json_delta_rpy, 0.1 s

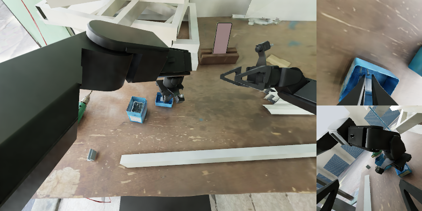R 523 -203 210, 1 100 -1, 70 -1 -71, 99. L 560 -1 24, -24 17 -95, -31 92 24, 10. Base. Camera 217 25 560, 51 1 -86, 0 -100 -2

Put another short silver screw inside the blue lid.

{"right": {"grip": 1.00}, "left": {"position": {"x": 0.6, "y": 0.4, "z": 0.0}, "grip": 0.19}}
